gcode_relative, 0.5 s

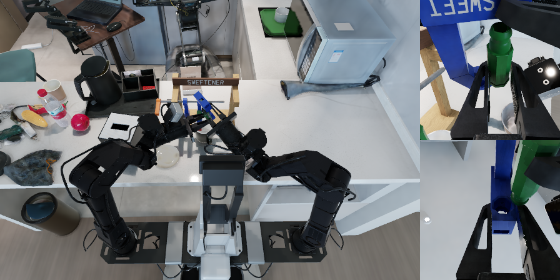R 304 27 354, 74 61 29, -51 78 -35, 21. L 311 33 299, 38 -92 12, -92 -38 -2, 18. Camera -172 32 904, 55 -2 -84, -1 -100 1

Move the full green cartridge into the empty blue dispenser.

T1 G91 G1 X-4.0 Y-4.3 Z-22.0 A-7.0 B-0.1 C2.5 S0.0
T2 G91 G1 X-20.5 Y33.5 Z41.5 A0.0 B0.0 C0.0 S0.0
